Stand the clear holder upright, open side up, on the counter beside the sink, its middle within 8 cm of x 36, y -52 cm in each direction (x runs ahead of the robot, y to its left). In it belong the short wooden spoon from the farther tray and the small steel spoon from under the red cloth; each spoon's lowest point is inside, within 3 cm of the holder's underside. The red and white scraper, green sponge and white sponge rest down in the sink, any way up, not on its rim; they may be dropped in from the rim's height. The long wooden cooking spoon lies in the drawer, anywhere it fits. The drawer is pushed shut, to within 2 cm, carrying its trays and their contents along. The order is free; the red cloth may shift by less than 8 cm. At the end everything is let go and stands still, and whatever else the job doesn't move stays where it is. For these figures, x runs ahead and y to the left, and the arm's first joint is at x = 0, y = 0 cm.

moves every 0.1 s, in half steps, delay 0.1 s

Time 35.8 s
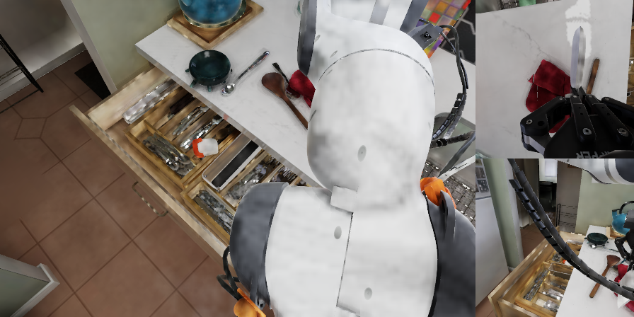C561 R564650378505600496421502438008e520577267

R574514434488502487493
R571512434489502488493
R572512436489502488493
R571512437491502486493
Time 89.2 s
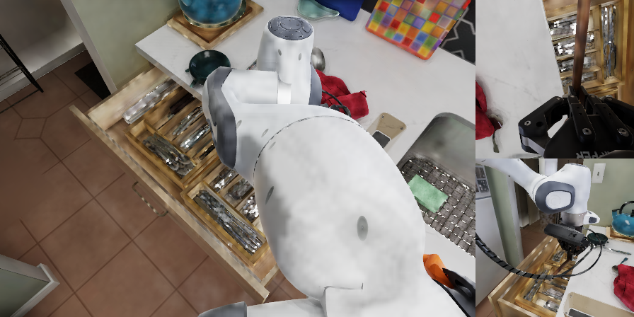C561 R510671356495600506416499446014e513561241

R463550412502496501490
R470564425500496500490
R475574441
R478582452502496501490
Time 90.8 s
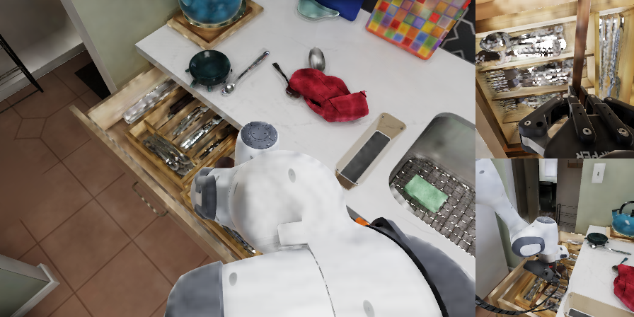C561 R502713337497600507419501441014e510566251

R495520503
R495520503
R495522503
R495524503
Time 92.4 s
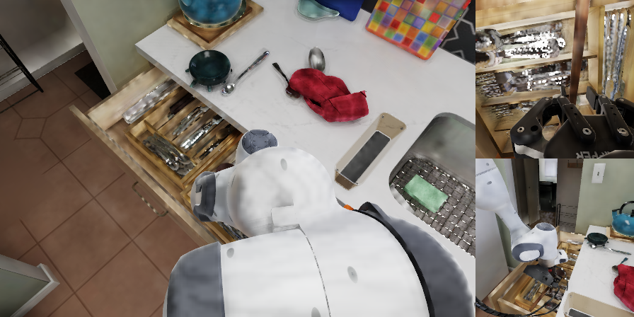C561 R501719337495600507420500440040e509569256

hold
hold
hold
hold
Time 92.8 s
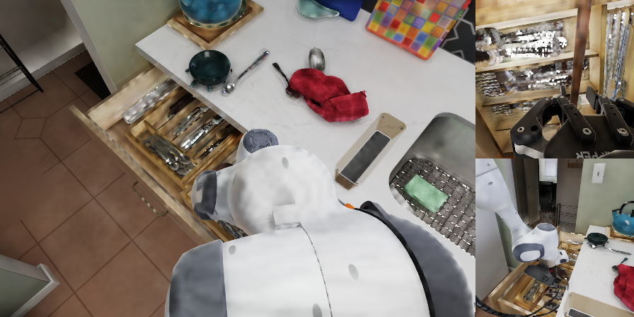C561 R501719338495600507420500440040e509569256

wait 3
R493460505
R487420512500504500500
R475414523499522502500
R462418531499538502500
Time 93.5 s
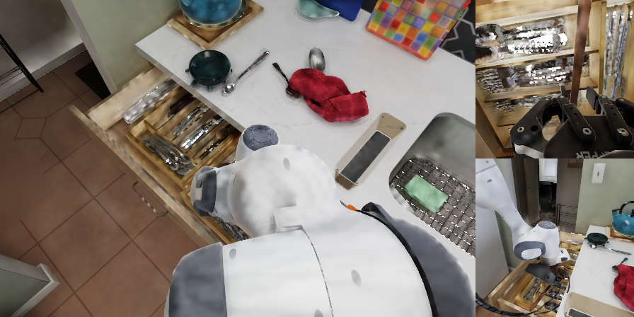C561 R500715340494600507419499441040e509568255

R451442537497550500500
R445468542496554499500
R444484549496558499500
R446494556496558499500
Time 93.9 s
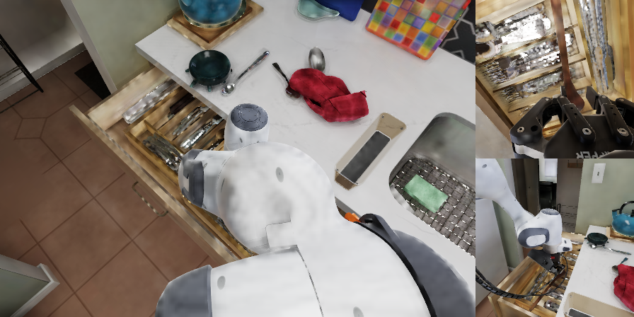C561 R491705347493599509407496464040e507567252

R447500560494558498500
R449502564494558498500
R449500567494560498500
R448500569495560496500
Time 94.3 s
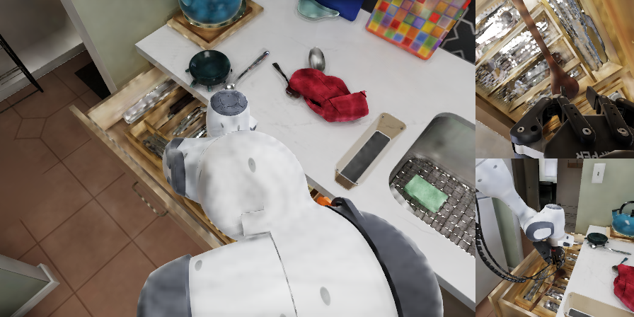C561 R483704354493599509401494489040e504569255

R448498569495560496500
R446498567495560496500
R448502566495558496500
R451506566495560496500
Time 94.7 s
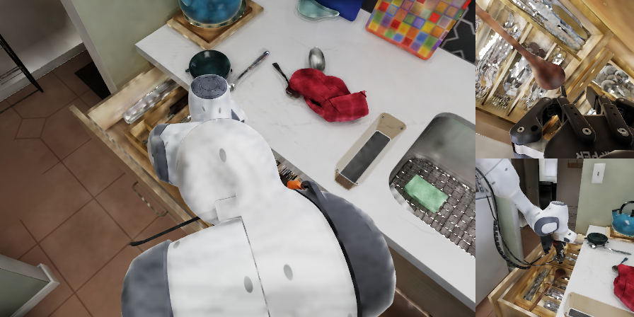C561 R474703363493599510402492518040e499574261

R452516564495560496500
R453524560495558496500
R466524545497544495500
R470528537497538495500
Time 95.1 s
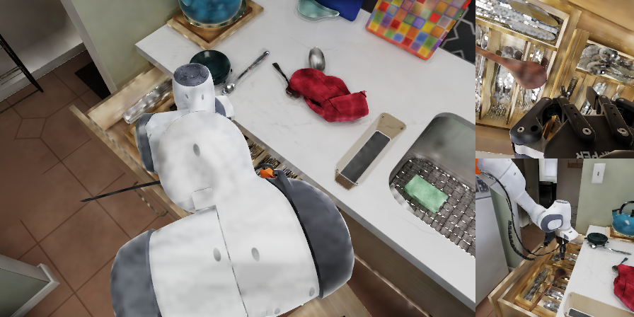C561 R467705371495599510411491544040e494579266

R475528531497536497500
R478524528497534497500
R479520524497530497500
R484514518497522497500
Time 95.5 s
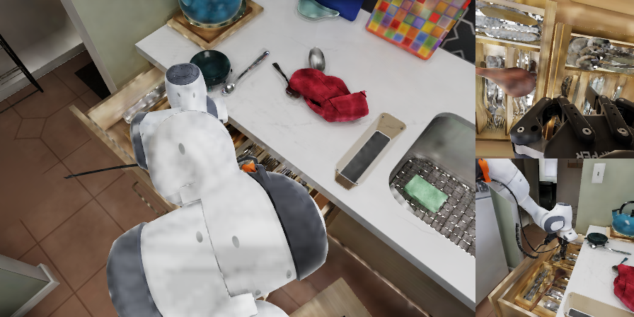C561 R463709376496600509420492559040e490585270

R485510514498518496500
R487510512498518496500
R486510509498518496500
R485512511497518497500
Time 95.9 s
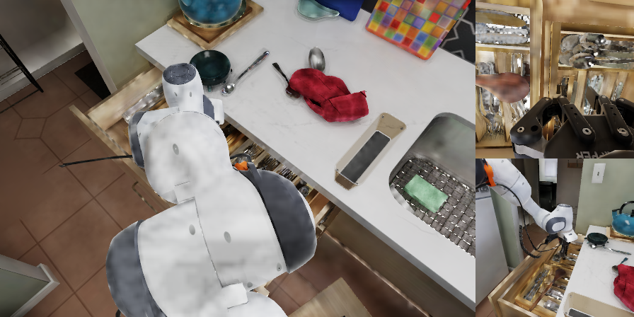C561 R462711378497600509425492565040e488588271

R485512511497518497500
R488510508498514496500
R492504506498510496500
R493500502498508496500
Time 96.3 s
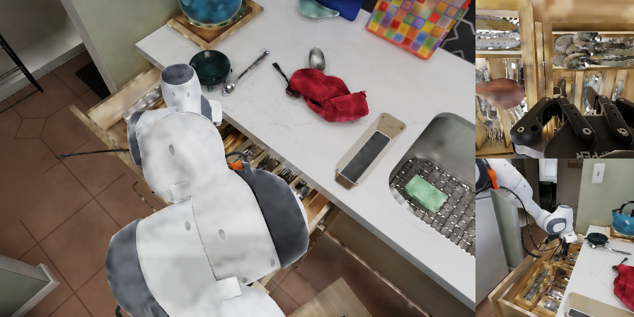C561 R461713379497600509428492569040e487590273

R494498500498506496500
R496496499498506496500
R496496499498506496500
R496496499
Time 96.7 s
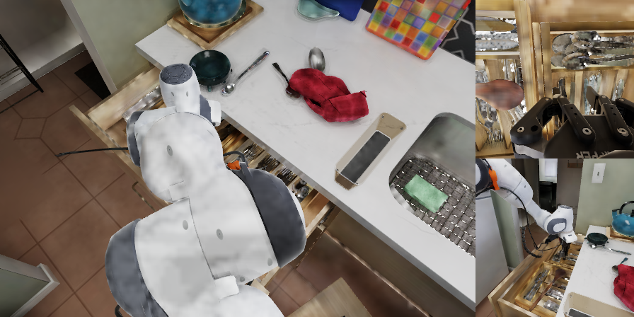C561 R460713379498600509429492570040e487591273

hold
hold
hold
R504502501
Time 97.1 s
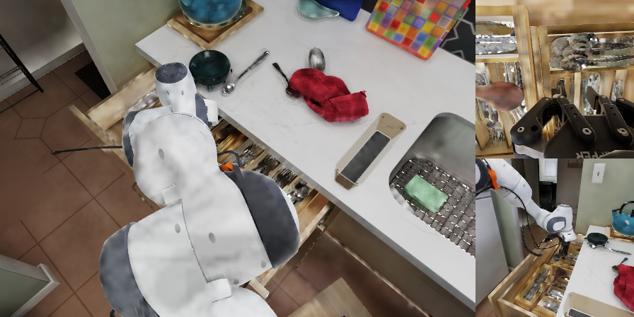C561 R460713379499600508430493571040e485591272

hold
hold
hold
hold
R501518498500496500480
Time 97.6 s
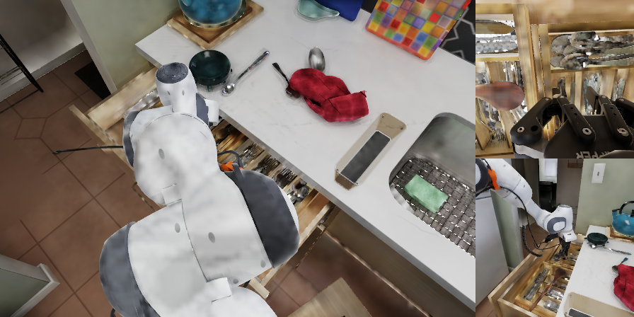C561 R460713379499600508430494572040e485591273

R503532497500496500480
R504542495500494500483
R501536498502494501492
R499532504503494503500
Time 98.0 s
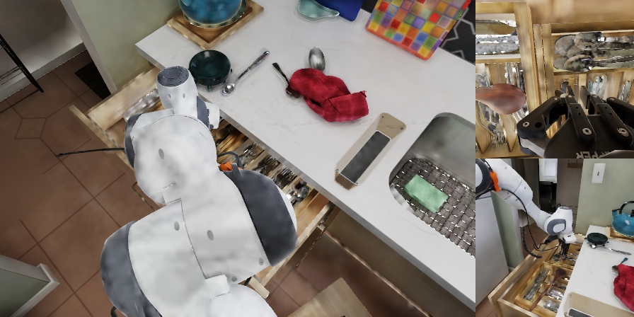C561 R461717378501600507430496571020e485593273

R496526507505496504500
R495522509505496504500
R495516509505496504500
R495516509503494503500
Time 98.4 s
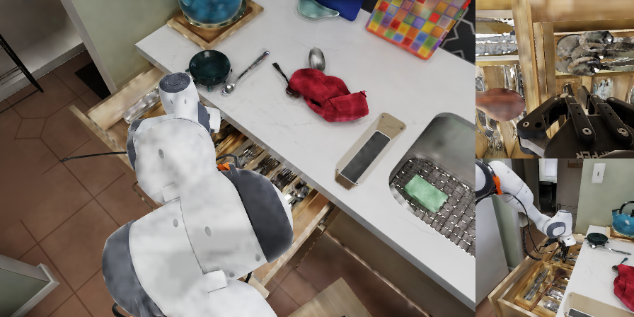C561 R461721378500600507430495571020e484595274

R495518509503494503500
R495520509505496504500
R495520509505496504500
R495514509505496504500
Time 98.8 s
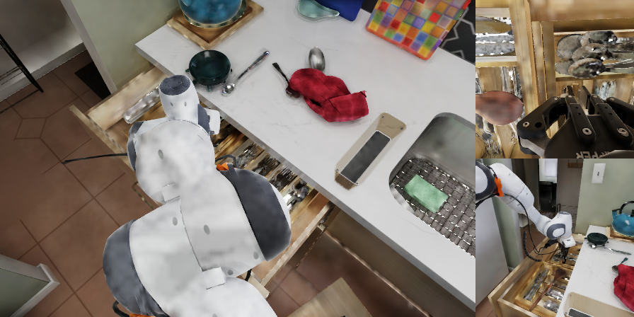C561 R461723378501600507430495571020e484596275

R495508509503496503500
R495504509505496504500
R495502509505496504500
R496502507503496503500
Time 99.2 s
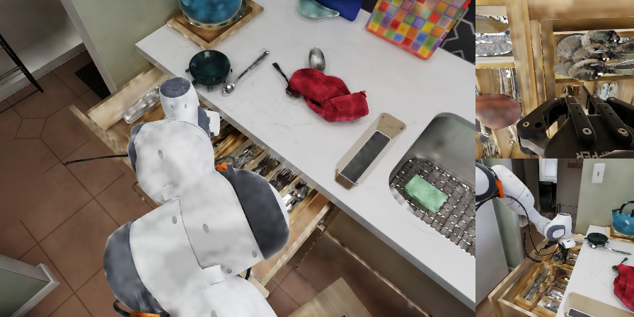C561 R461724378501600507430495571020e484597275

R496502507502496504500
R498502506
R499502504
hold
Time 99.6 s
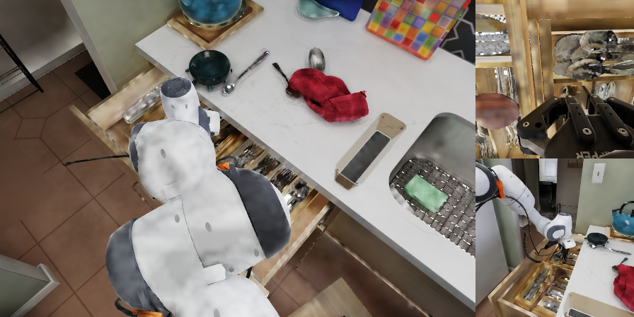C561 R460724379499600508429494570020e484597276

hold
hold
hold
hold
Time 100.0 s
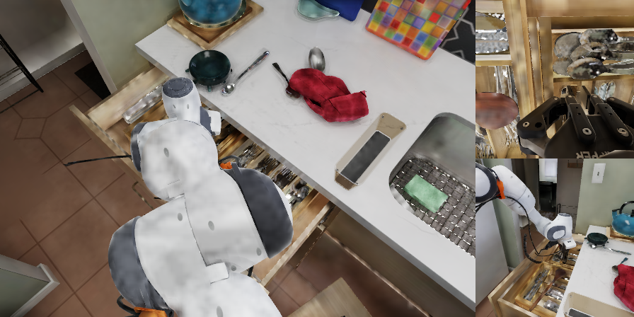C561 R460724379499600508429493570020e485597276

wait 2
R500504500
R500510500
R500516500
R499522502
R499522502
R499520502
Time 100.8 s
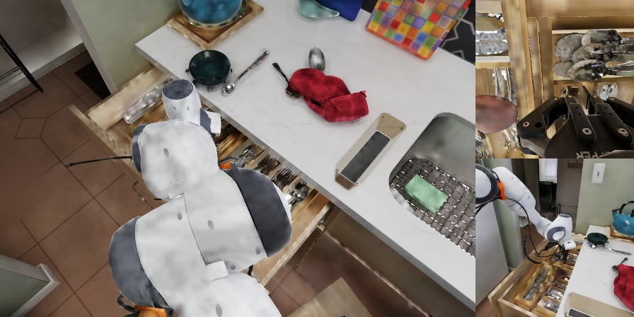C561 R460727379499600508429494570020e484598277

R500514503
R500508503
R500502503501500498480
R500500503501500498480
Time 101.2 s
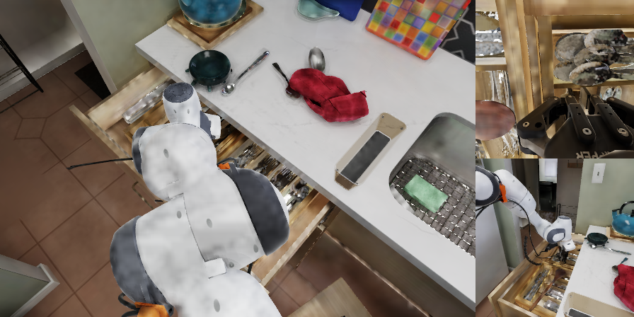C561 R460729379499600508429494570017e484599277

R500498503501500498483
R502500501501500498488
R502500501501500498488
R502500501501500498488
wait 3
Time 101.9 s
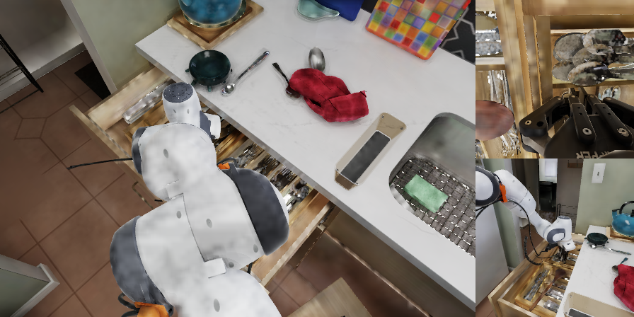C561 R460728379499600508429493570012e484599277

hold
R503484500
R503466500
R492426488
R484388476
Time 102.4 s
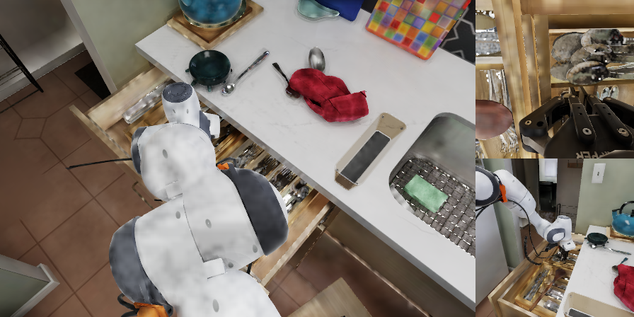C561 R460727380499600509429493570012e484598276

R460368446
R438360419
R453396417
R469424414493502499490
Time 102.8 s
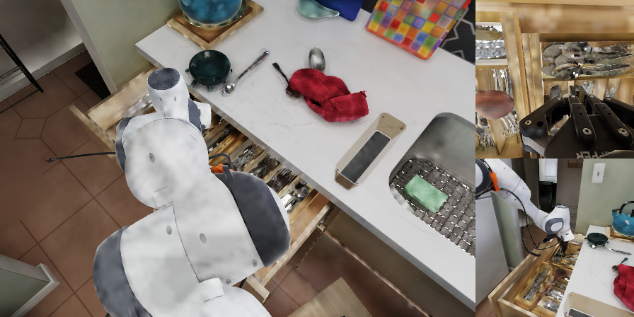C561 R450710377497599511428490569012e483590271

R486446422493502496490
R503468439493502496490
R511478451494502495490
R514486462495502496490
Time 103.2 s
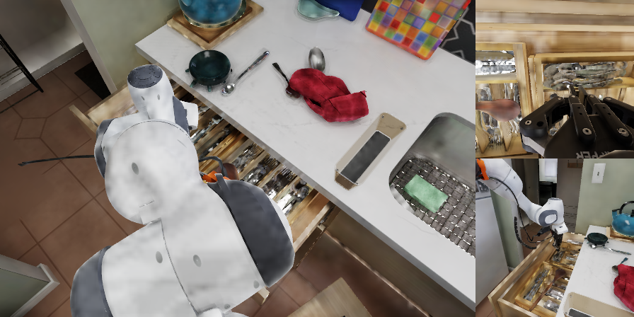C561 R447705372497599511428490569012e483585265

R516490469495504496490
R515490473495504496490
R514488475495502496490
R510488477
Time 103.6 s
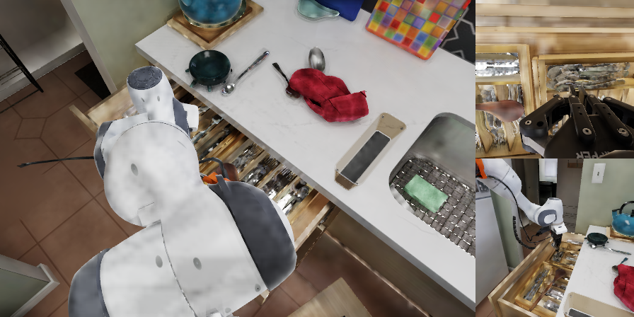C561 R448705370498599510428492569012e483583264

R506488481
R502492489
R501498496
hold
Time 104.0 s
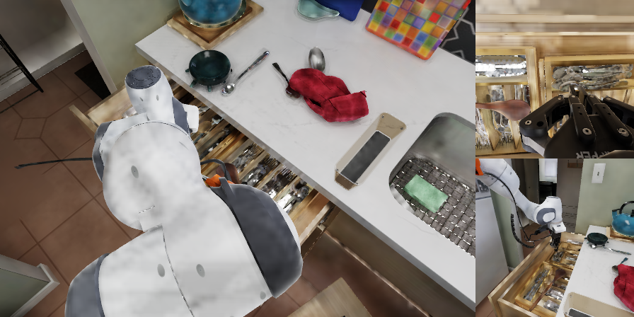C561 R449703367499600509429493570012e484581263

R500504503
R499504504
R499504504
R499504504
R498504506
R498504506
R498504506
R498504506
R521468489
R541432472499500502490
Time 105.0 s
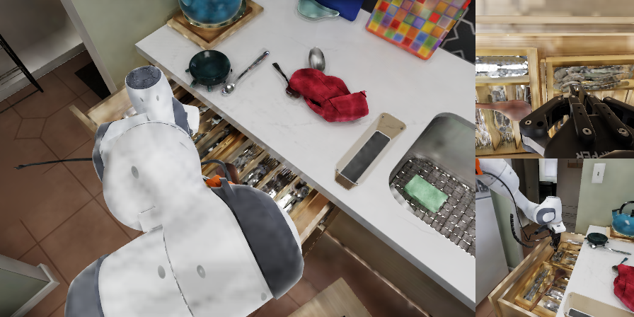C561 R449703367499600508429494570012e484581262

R561398455496500502490
R572372436493498505490
R580362424493496505490
R585364418493496505490
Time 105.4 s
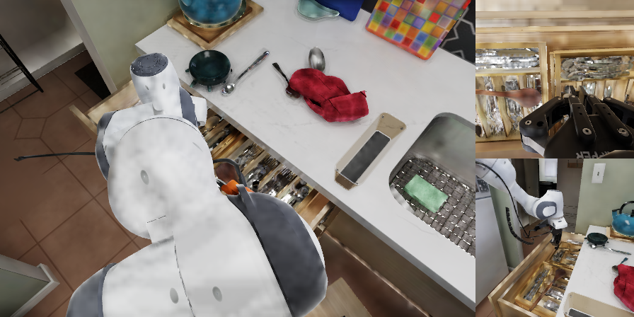C561 R456692365500600507430495571012e489575257

R598380418493496505490
R607396423493496508490
R609424436495494506490
R607444448495494506490
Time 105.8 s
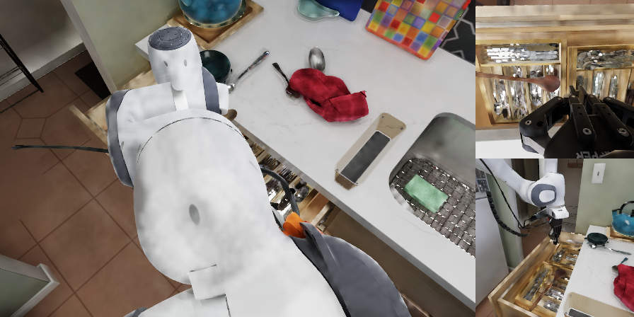C561 R470674357499600504430496571012e498565246

R598460455496494505490
R594472463496494505490
R593478467496494505490
R593480470496494505490
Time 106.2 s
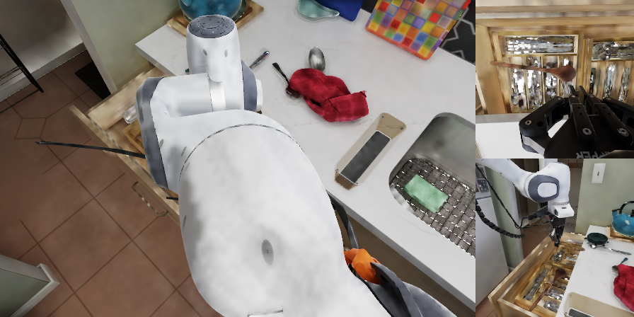C561 R487668352498600502430497571012e506561239

R595480474496494505490
R595478474496494505490
R593478475497494503490
R593478475499494504490
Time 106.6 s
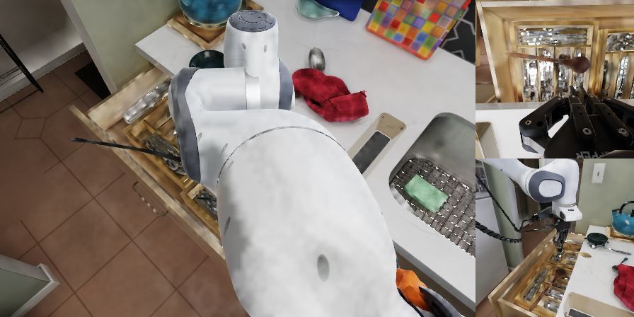C561 R502666350497600499430498571012e510560237

R593478475499494504490
R591478476498494506490
R591478476498494506490
R592478477498494506490
